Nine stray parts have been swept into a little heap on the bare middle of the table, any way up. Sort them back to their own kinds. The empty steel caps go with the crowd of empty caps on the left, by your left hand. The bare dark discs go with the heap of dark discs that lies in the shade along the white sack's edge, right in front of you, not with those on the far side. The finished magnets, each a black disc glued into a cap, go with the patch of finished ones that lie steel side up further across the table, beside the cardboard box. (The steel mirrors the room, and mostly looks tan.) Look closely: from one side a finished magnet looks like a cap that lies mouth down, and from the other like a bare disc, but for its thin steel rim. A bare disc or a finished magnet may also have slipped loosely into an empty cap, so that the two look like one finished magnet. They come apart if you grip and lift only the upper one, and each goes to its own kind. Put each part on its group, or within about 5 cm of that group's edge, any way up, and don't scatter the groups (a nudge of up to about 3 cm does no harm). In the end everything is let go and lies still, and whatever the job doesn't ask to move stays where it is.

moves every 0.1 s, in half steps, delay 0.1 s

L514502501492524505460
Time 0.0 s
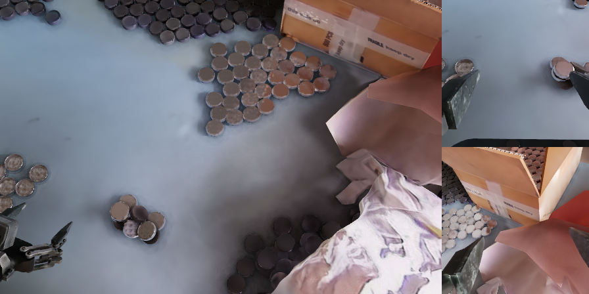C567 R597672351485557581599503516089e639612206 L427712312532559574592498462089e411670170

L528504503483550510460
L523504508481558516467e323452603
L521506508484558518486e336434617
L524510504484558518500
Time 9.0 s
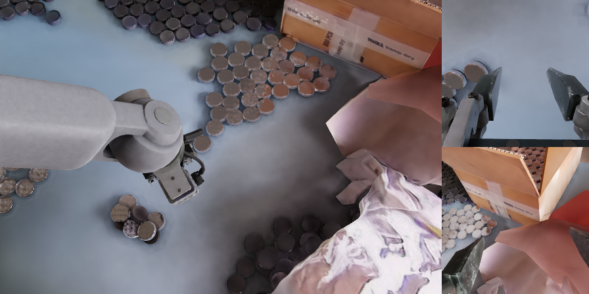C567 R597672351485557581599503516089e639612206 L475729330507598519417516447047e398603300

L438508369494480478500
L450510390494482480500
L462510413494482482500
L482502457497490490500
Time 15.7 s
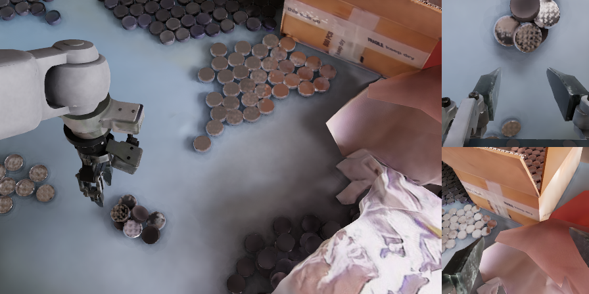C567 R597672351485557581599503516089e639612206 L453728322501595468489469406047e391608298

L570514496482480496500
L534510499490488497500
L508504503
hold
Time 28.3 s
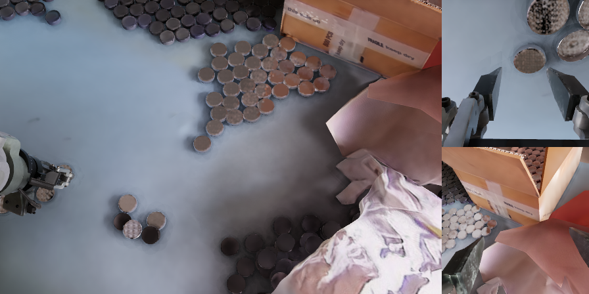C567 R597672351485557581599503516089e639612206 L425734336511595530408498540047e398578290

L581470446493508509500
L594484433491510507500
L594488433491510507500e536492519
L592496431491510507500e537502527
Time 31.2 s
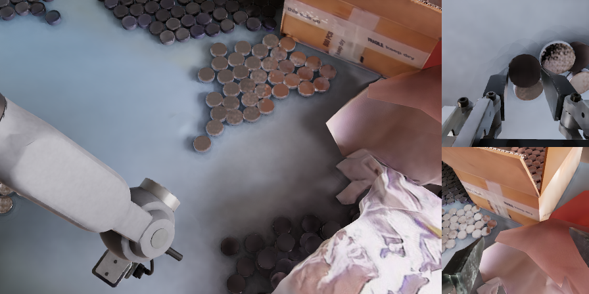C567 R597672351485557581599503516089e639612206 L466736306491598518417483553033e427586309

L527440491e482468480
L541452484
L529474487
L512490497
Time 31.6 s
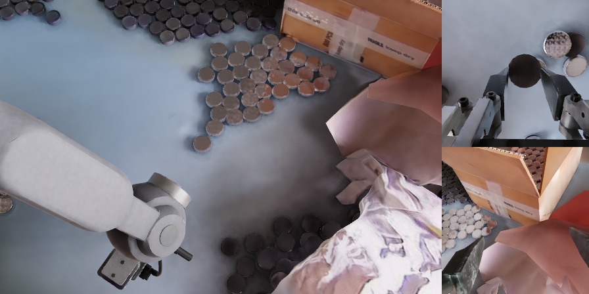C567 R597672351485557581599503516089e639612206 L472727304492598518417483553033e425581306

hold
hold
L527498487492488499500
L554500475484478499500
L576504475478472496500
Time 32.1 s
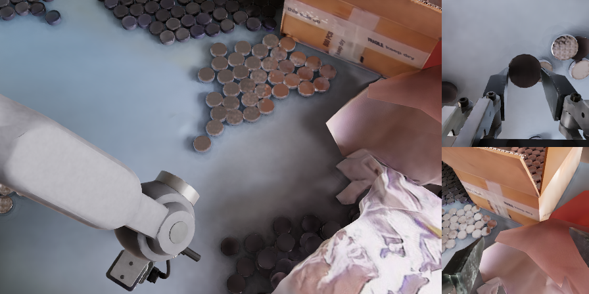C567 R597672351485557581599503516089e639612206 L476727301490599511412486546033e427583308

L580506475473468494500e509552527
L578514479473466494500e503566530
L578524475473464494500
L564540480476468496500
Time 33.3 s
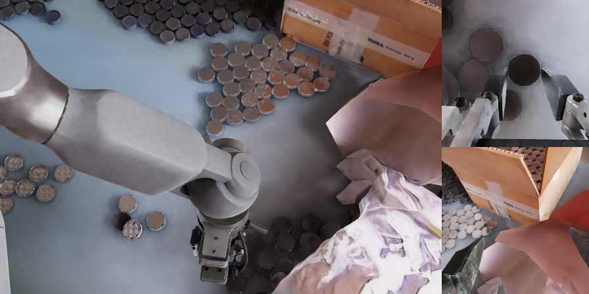C567 R597672351485557581599503516089e639612206 L498739292496598479401498514043e432607317

hold
hold
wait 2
L500488500
L500476500
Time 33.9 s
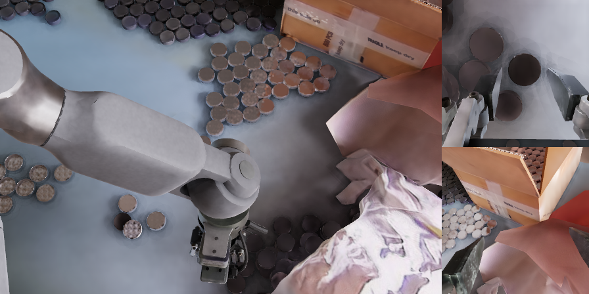C567 R597672351485557581599503516089e639612206 L498739292496598479401499513047e429608316

L480464518512510495500
L455460534523518490500
L420468549529522489500e400458459
L401480557531524489500
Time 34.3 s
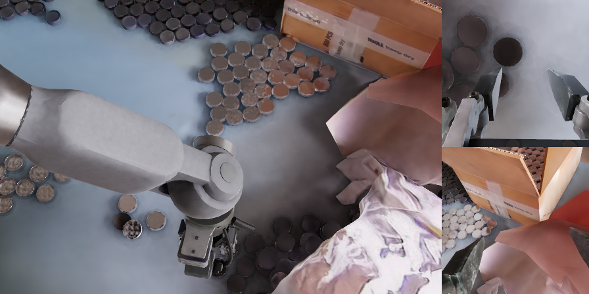C567 R597672351485557581599503516089e639612206 L490732300500600494403502524047e418602311

L391490560529524489500
L391496558527524491500
L391504562529524491500
L391508562529522489500
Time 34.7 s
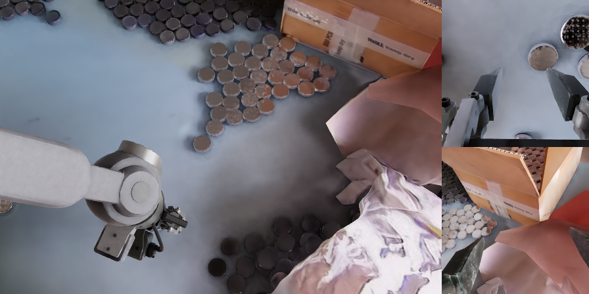C567 R597672351485557581599503516089e639612206 L469731315510598517410501543047e394599297

L408512547523518492500
L425512539521516492500
L460506522512510495500e455518448
L480506504
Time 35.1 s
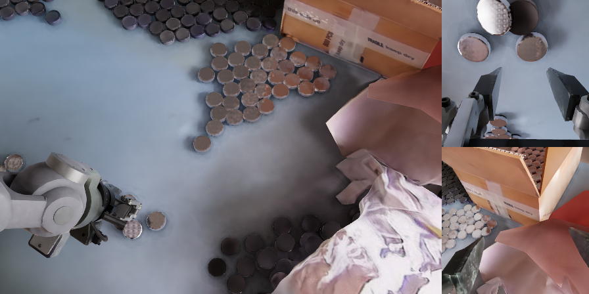C567 R597672351485557581599503516089e639612206 L454734323518594529415499553047e378601282

hold
hold
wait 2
L500518500
L500538500
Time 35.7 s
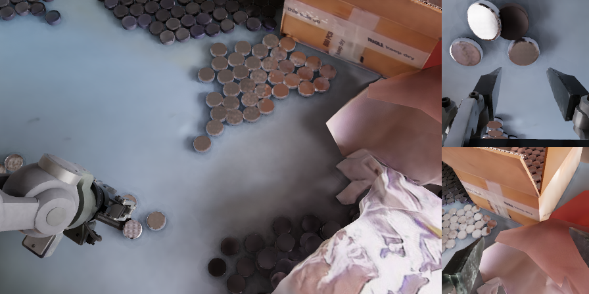C567 R597672351485557581599503516089e639612206 L455735324518594530416499554047e377603281

L498540498
L500530498
L500516500
L500510500
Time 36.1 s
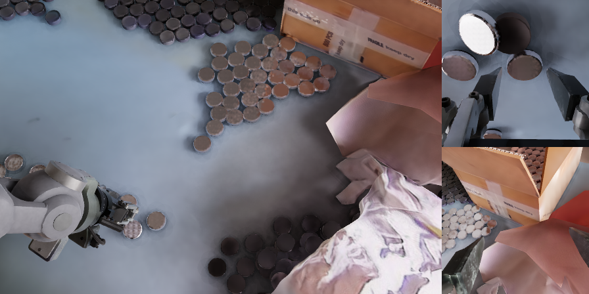C567 R597672351485557581599503516089e639612206 L455741323518594529416499554047e379605284

L500504500500500500480
L500500500500500500480
L500500500500500500485
L500500500500500500495
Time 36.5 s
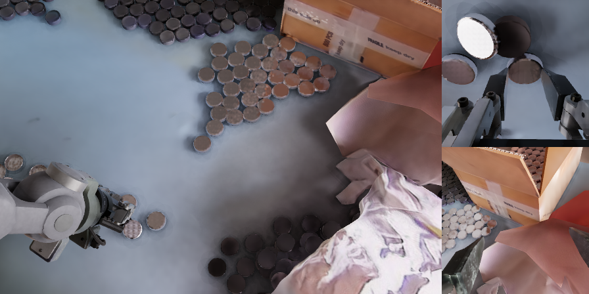C567 R597672351485557581599503516089e639612206 L455741323518594529416499554033e379605285

L500500500500500500495
L500500500500500500495
L500490500500500500505
L500482500
L498458504
L497442508
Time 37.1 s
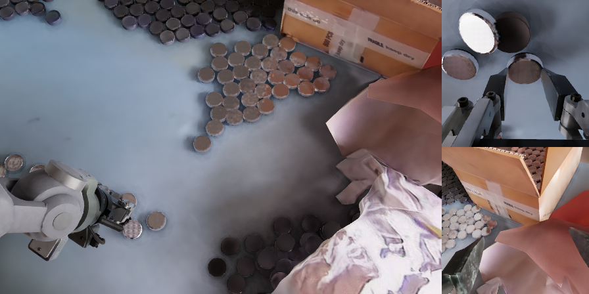C567 R597672351485557581599503516089e639612206 L454738323517594529416499554033e378603282

L490440527
L483450538
L485472530
L493490515
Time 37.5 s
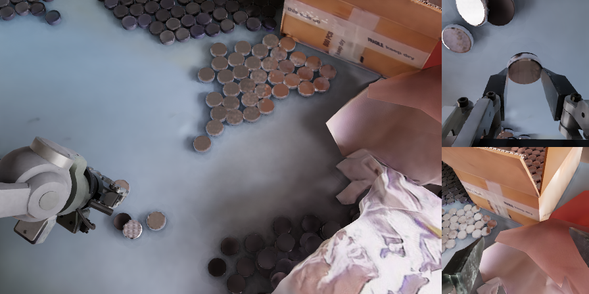C567 R597672351485557581599503516089e639612206 L452728329518594530416499554033e376600277

hold
hold
L520500520
L540500543500502500500
L563500575502506500500
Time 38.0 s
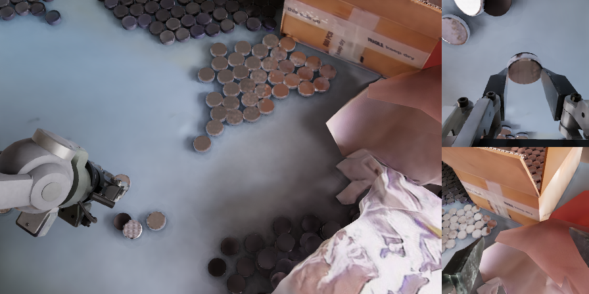C567 R597672351485557581599503516089e639612206 L456728332518594529416499554033e380599282

L574504586
L579504595502504500500
L579506595502506500500
L577516593502506500500
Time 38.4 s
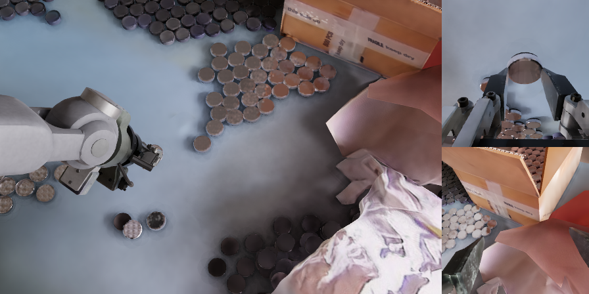C567 R597672351485557581599503516089e639612206 L472729349519594528418500558033e396599298

L577524593502504500500
L559536573500504500500
L543542558
L519540534
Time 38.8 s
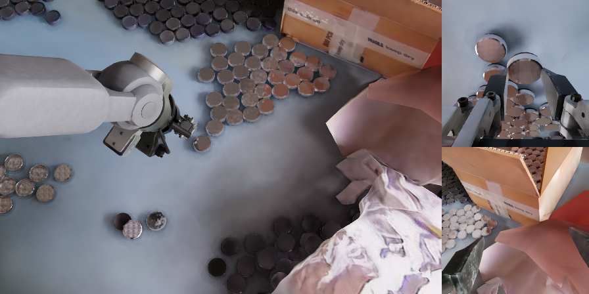C567 R597672351485557581599503516089e639612206 L485735363521594528420500560033e409603309

L512532517e532514517
L503522506e521506510
L500514502
L496508500500500502515
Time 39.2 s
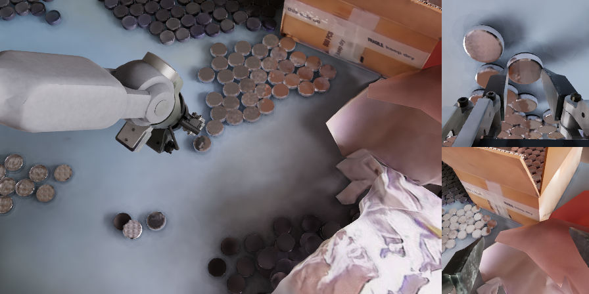C567 R597672351485557581599503516089e639612206 L486740365520594528420499560033e414605311

L500504500500500500515
L500502500500500500512
hold
hold
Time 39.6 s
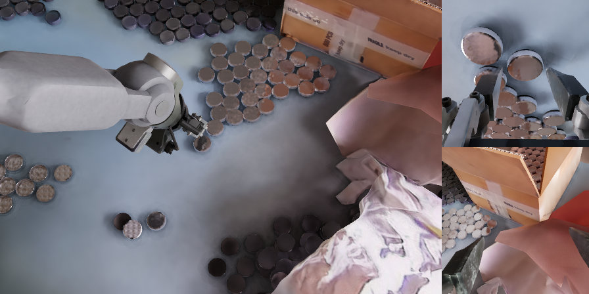C567 R597672351485557581599503516089e639612206 L486740366520594528420499560047e415605312

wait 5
L500488500
L500474500
L492460475500502500500
L485454449500504500500
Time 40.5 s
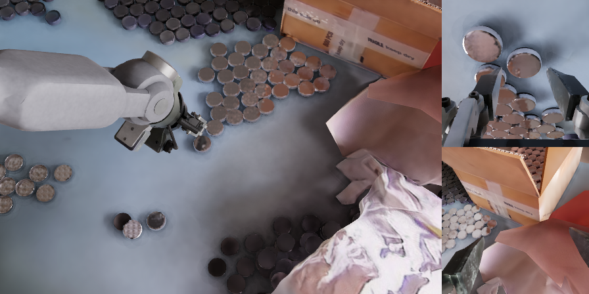C567 R597672351485557581599503516089e639612206 L485736364520594528420499560047e412603310

L474468408500506500500
L465478383500508500500
L461492363496508498500
L465496363498506498500
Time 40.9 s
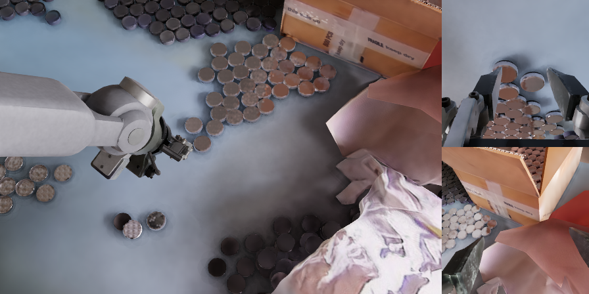C567 R597672351485557581599503516089e639612206 L478732345521594528423499563047e401598302

L464502365498506500500
L465506361498508498500
L472508388498506498500
L477510406
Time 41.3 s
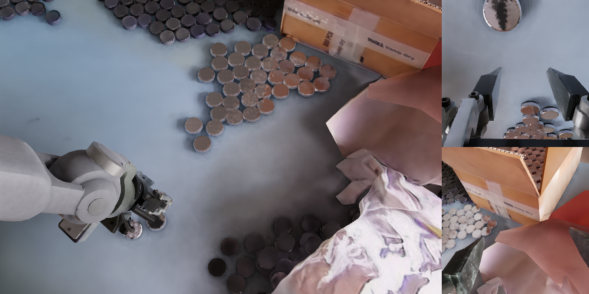C567 R597672351485557581599503516089e639612206 L470733320523594526425499566047e390598294

L490504455
L498500480
hold
hold
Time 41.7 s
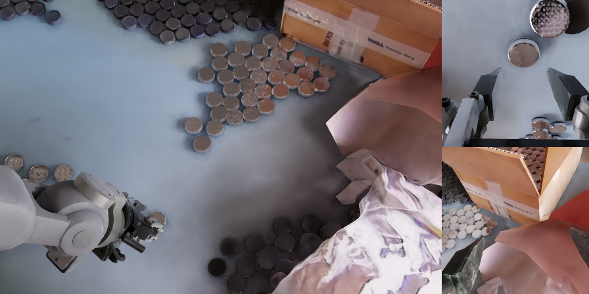C567 R597672351485557581599503516089e639612206 L469734314523594526425500567047e388600292

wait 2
L500516502
L500536502
L498540500
L498530500
L500518500
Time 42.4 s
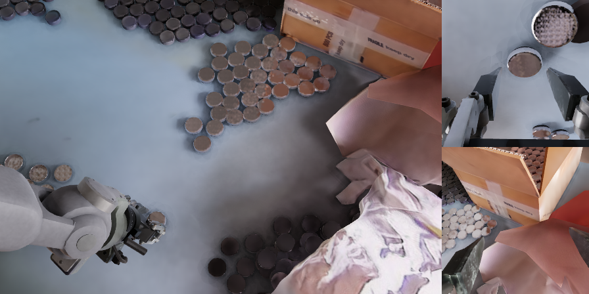C567 R597672351485557581599503516089e639612206 L469740315523594526425500567047e389602294

L500512500
L500506500500502500480
L500502500500502500480
L500502498500500500485
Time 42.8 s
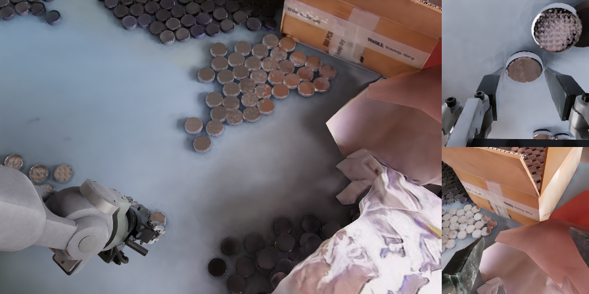C567 R597672351485557581599503516089e639612206 L469741315523594526426500567033e390603296

L498502498500500502494
L500502498500500502494
L500502498500500500495
L500492498498500500505
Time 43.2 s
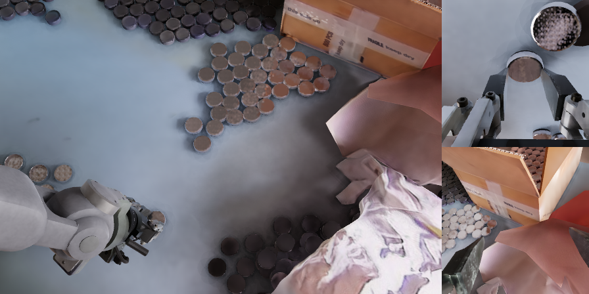C567 R597672351485557581599503516089e639612206 L469741315523594527426499567033e390603295

L498484498
L499458506
L497440510
L495438529
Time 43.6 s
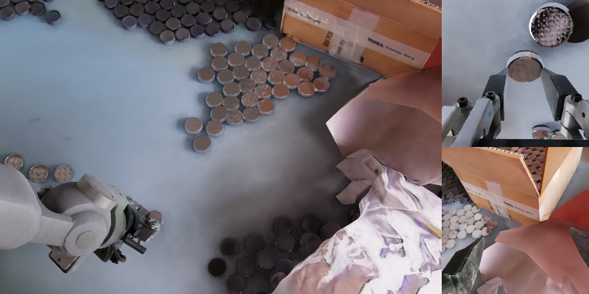C567 R597672351485557581599503516089e639612206 L468735315522594525426500567033e388599292

L488448543
L489470535
L496488520
hold
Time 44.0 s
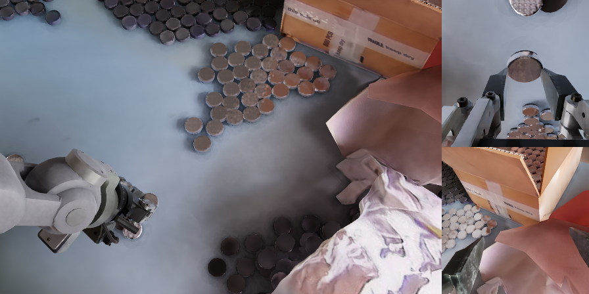C567 R597672351485557581599503516089e639612206 L467728320523594526426500567033e386594288

hold
L522498522502516500500
L544498542502532500500
L565500572502542502500
L578502587502546502500
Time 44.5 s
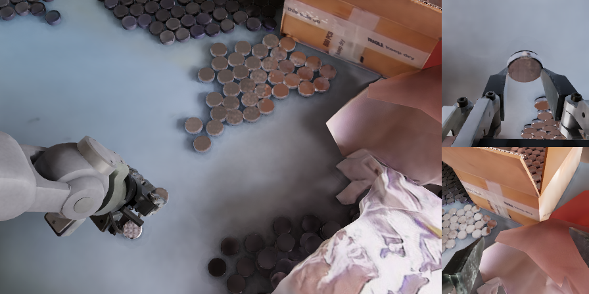C567 R597672351485557581599503516089e639612206 L475729325528594520441501581033e393593294

L585502597504548500500
L585506597502548500500
L583516597502548502500
L585522599504548502500
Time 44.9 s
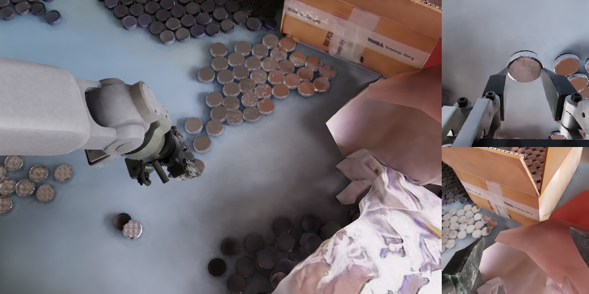C567 R597672351485557581599503516089e639612206 L493730342533594508474501597033e412594306

L566532580504542500500
L548538564504536500500
L524538538502520500500
L512532523
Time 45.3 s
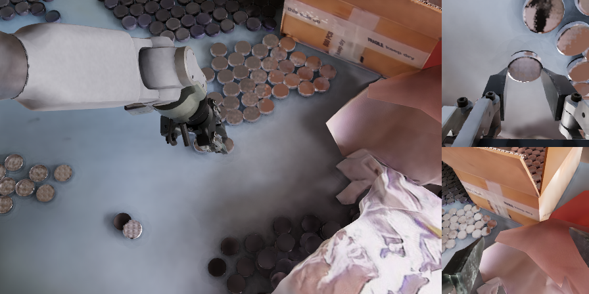C567 R597672351485557581599503516089e639612206 L503737353534594501500499600033e427599314

L503522510
L502514504
L502506502500500500514
L502504502500500500514e490512501
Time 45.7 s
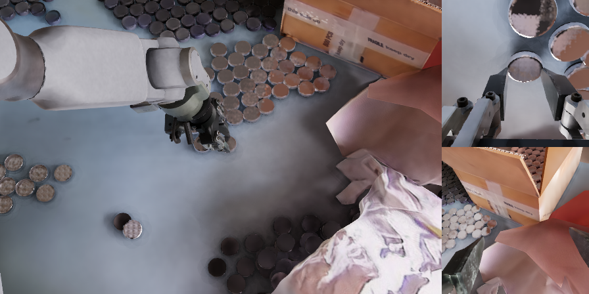C567 R597672351485557581599503516089e639612206 L503740354534594501499499600035e429603316

L502502502500500500512e490512501
hold
hold
hold
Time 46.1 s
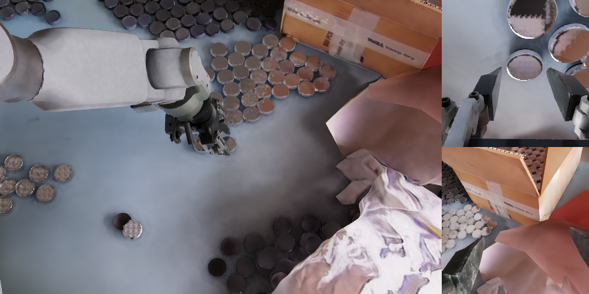C567 R597672351485557581599503516089e639612206 L503740354534594501499500600047e428604316

hold
L502486500
L502472500
L482460482504506504500
L463456463509510507500
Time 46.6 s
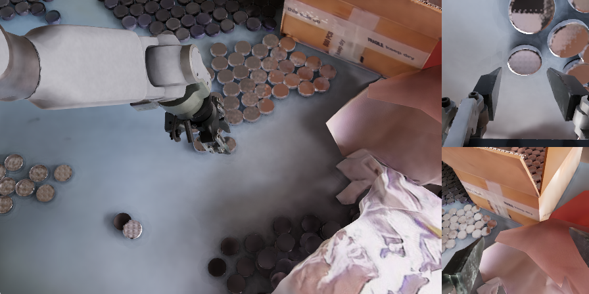C567 R597672351485557581599503516089e639612206 L503736354533594502501498600047e426600314

L434466432509514511500
L418478413509516511500
L409490400509514511500
L410494398509514511500
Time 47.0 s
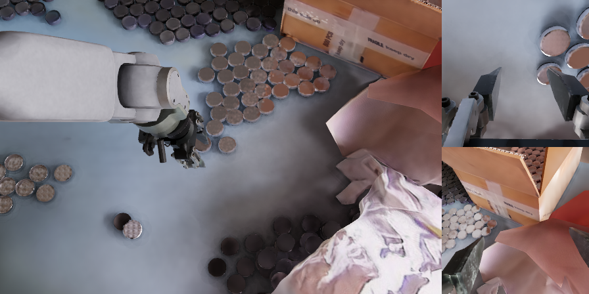C567 R597672351485557581599503516089e639612206 L487731341526596507510490599047e417590307

L412498396507514511500
L413500400507514511500
L411504400507514511500
L411508400507514511500
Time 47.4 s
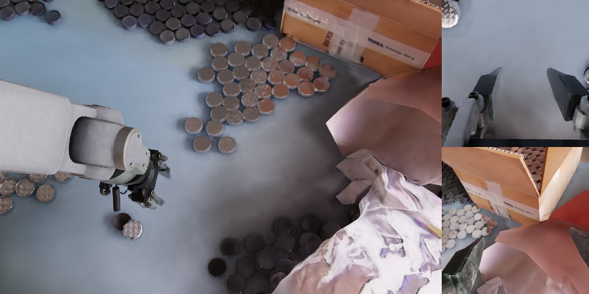C567 R597672351485557581599503516089e639612206 L469731322519597512522484596047e407583299

L426510414507512509500
L441508429507510507500
L468504461502506504500
L490500481
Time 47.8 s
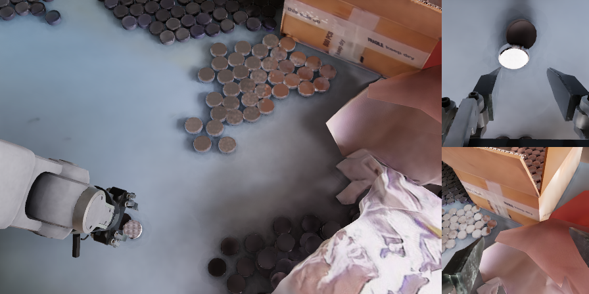C567 R597672351485557581599503516089e639612206 L457733309515598515529482594047e402580294

hold
hold
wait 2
L502518502498500500500
L502536504494500499500
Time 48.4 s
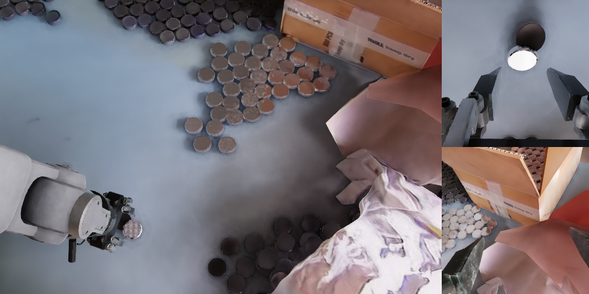C567 R597672351485557581599503516089e639612206 L457734309515598514530482594047e402581295

L503536506
L499528508
L502518504
L500512502
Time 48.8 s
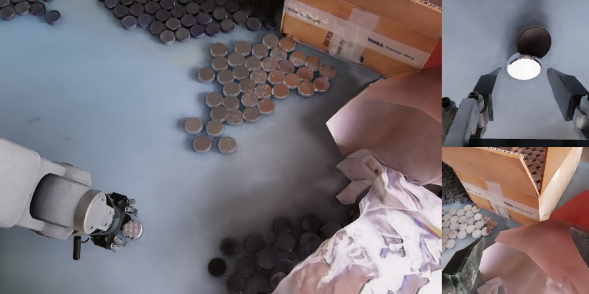C567 R597672351485557581599503516089e639612206 L457740310515598512529484594047e403585298

L502504500500500500480
L500502500500500500480
L500502500500500500485
L500502500500500500491
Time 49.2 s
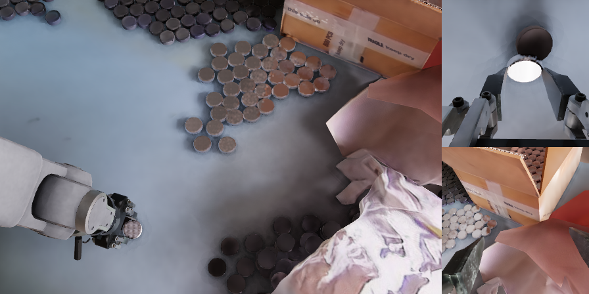C567 R597672351485557581599503516089e639612206 L457740310515598512529484594037e403585298

L500502500500500500491
L500502500500500500491
L500492500
L502484498
L500460502
L497440506
L488440527
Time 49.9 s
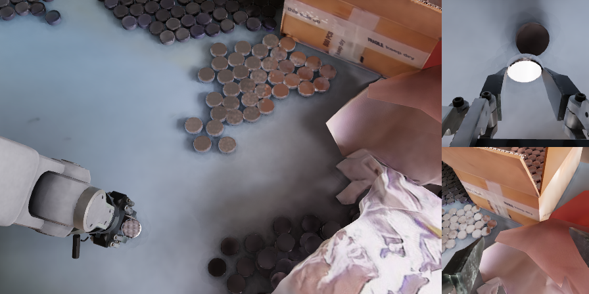C567 R597672351485557581599503516089e639612206 L457734310515598511530485594037e403581295

L482450540
L485474532
L493490517
hold
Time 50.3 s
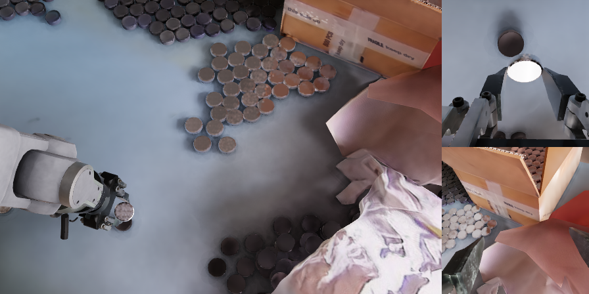C567 R597672351485557581599503516089e639612206 L455728315515598512529484594037e401575289

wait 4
L470500503495500494490
L442500505491502491490
L399502519489498491490
L380502523489498489490
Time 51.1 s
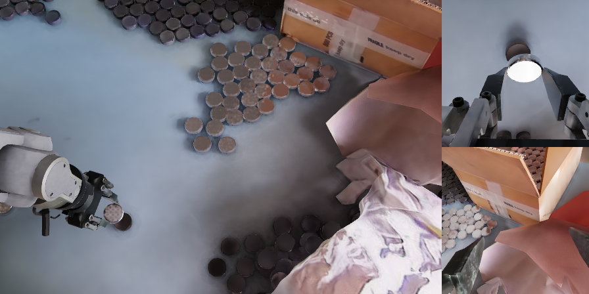C567 R597672351485557581599503516089e639612206 L446727315522597505531488594037e395575285

L364508526489496487490
L366510526487498487490
L368522526487498489490
L368532528489498489490
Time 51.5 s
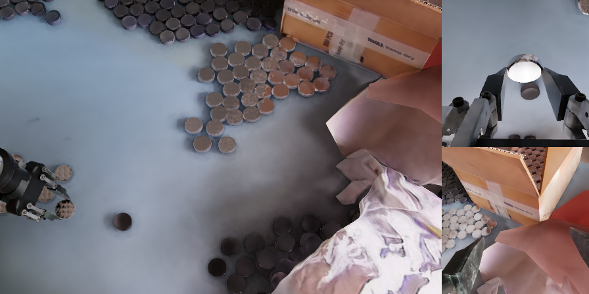C567 R597672351485557581599503516089e639612206 L422729318533594495530494595037e386581279

L395546518489498491490
L419552517491498493490
L461544512493500495490e472564503
L477536508e471550491
